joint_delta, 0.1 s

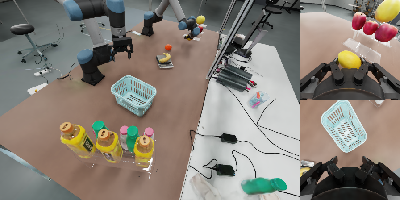R joints -204 -116 116 -90 -90 17, 330 -535 309, -1 0 -100, -66 -75 1, 85. L joints -205 -55 93 -83 -56 -163, 549 578 69, -30 75 -58, 86 48 17, 69. Camera 755 -1085 759, -23 59 -78, 90 43 7

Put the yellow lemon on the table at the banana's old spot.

L396437640467424418461
